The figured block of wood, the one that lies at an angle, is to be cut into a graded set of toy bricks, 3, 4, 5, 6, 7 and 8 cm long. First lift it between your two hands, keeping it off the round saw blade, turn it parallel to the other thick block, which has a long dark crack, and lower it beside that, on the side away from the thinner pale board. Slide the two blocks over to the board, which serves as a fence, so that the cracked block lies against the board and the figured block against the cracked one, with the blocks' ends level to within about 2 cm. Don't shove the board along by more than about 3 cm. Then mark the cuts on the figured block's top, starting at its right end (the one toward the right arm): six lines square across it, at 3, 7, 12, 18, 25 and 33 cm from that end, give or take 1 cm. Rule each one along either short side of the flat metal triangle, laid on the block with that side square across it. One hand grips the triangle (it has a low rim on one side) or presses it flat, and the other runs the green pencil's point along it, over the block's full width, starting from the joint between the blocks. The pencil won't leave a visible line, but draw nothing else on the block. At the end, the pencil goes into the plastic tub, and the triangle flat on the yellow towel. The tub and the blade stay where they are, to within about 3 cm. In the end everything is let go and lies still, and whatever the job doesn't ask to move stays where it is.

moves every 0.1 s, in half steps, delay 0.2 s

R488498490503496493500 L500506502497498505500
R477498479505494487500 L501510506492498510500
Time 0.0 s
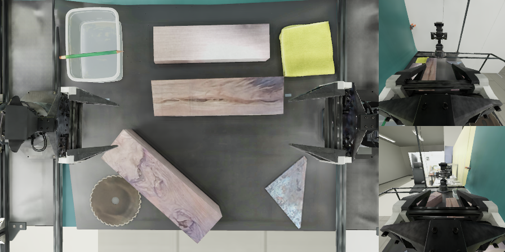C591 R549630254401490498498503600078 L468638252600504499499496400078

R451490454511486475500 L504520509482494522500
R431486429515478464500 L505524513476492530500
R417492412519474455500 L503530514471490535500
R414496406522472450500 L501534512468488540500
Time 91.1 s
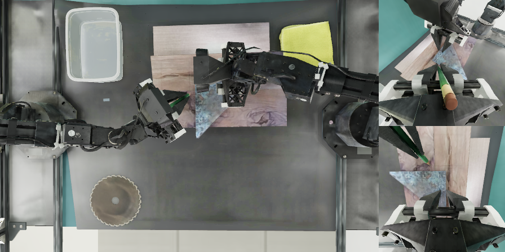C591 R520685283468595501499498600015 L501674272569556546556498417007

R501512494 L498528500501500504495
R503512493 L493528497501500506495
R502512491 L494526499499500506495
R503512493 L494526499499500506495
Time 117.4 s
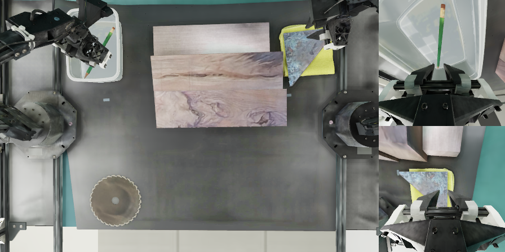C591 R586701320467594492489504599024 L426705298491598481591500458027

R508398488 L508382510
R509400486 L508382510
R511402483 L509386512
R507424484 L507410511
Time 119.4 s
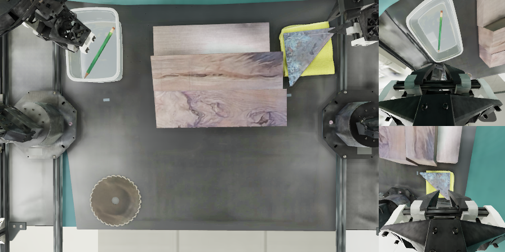C591 R588674315467594493489503599024 L427673299491598481591500459027

R500494500 L505490505
R500494500 L505490505
R498494500 L505490505
R498494500 L505490505
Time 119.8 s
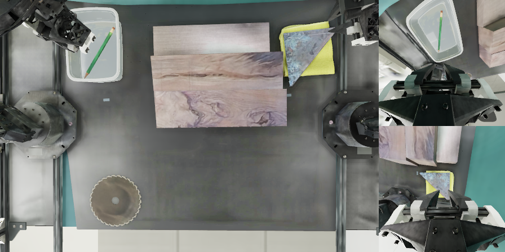C591 R588674315467594493489503599024 L427673299491598481591500459027

R498494500 L505488505
R500494500 L506490507
R498494500 L506488507
R498494500 L505488505
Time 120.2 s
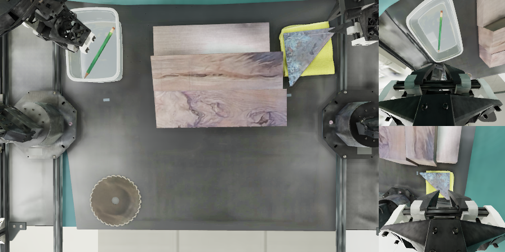C591 R588674315467594493489503599024 L427673299491598481591500459027

R498494500 L505490505
R500494500 L505490505
R498494500 L505490505
R498494500 L505488505
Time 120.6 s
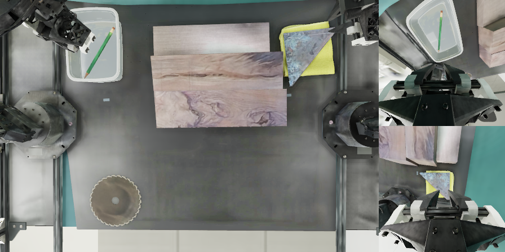C591 R588674315467594493489503599024 L427673299491598481591500459027

R498496500 L505490505
R498496500 L505490505
L506490507
L506490507
R498496500 L505490505
R498496500 L505490505
L505490505
done
